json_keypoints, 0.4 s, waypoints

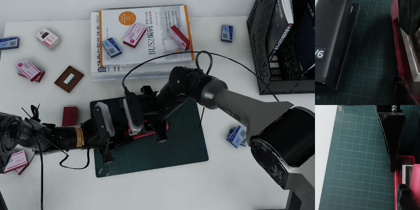R 267 22 63, -12 48 -87, 97 25 0, 26. L 257 60 15, 22 -81 -54, -96 -27 2, 27. Camera -3 -10 854, 38 -2 -93, -3 -100 0
{"right": {"points": [281.7, -36.0, 167.2, 244.8, 15.8, 63.0, 288.9, 27.2, 63.0]}, "left": {"points": [230.5, 157.1, 80.1, 234.5, 53.4, 15.5, 279.4, 66.1, 14.7]}}

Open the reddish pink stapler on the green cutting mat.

{"right": {"points": [293.7, -77.7, 200.9, 258.9, -27.7, 95.4, 299.7, -16.8, 95.6]}, "left": {"points": [231.9, 159.2, 80.1, 241.8, 57.2, 15.1, 276.9, 67.4, 14.8]}}
